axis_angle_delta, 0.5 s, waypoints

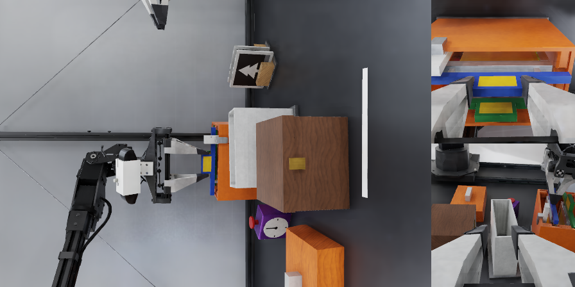R 185 -187 226, 2 100 -7, 100 -2 7, 20. L 297 57 148, -4 1 -100, 12 99 0, 40. Camera -297 11 227, 98 1 -17, -17 0 -98

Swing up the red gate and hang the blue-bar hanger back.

right position: 0.0 0.0 0.0; gripper: 2.0
left position: 0.0 0.0 -1.1; rotation: -0.58 0.64 -0.50 0.2; gripper: 0.0
